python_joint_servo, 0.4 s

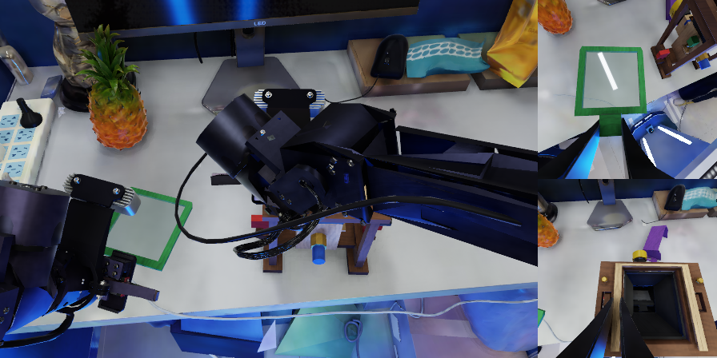R joints 39 98 82 -44 34 46, 386 -117 177, 64 -18 -75, -27 -96 0, 10. L joints -33 84 61 -31 -2 1, 332 109 141, 48 -29 -83, -52 -86 0, 26. Camera 71 -12 607, 59 -15 -80, -25 -97 0
right.servo_j([0.688, 1.710, 1.423, -0.770, 0.594, 0.801])
right.gripper.move(0.010)
left.servo_j([-0.575, 1.460, 1.069, -0.545, -0.039, 0.024])
left.gripper.move(0.026)

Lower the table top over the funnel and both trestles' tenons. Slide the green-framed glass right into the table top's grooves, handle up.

right.servo_j([0.687, 1.712, 1.419, -0.769, 0.582, 0.802])
right.gripper.move(0.000)
left.gripper.move(0.000)
